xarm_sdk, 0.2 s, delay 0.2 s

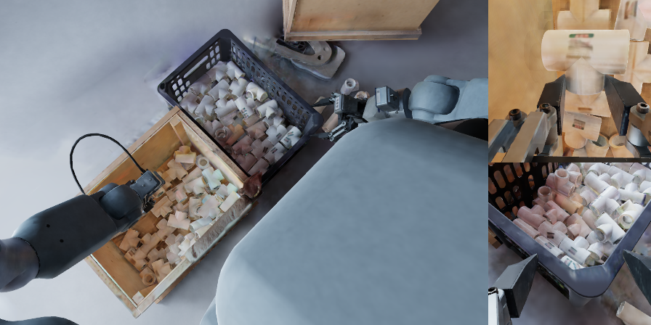R 212 -315 225, 57 46 -68, 66 -75 5, 78. L 412 125 89, 21 -14 -97, -98 2 -21, 32. Camera 108 38 1188, 15 -15 -98, -70 -71 0
right.set_servo_cartesian([211.7, -315.1, 225.1, 176.0, -47.3, 44.4])
right.set_gripper_position(658)
left.set_servo_cartesian([412.2, 125.4, 89.0, -167.7, -7.8, -92.7])
left.set_gripper_position(272)

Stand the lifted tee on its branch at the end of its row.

right.set_servo_cartesian([229.1, -277.5, 263.0, 173.9, -49.7, 55.2])
right.set_gripper_position(668)
left.set_servo_cartesian([404.8, 113.1, 116.8, -167.3, -15.0, -93.2])
left.set_gripper_position(0)
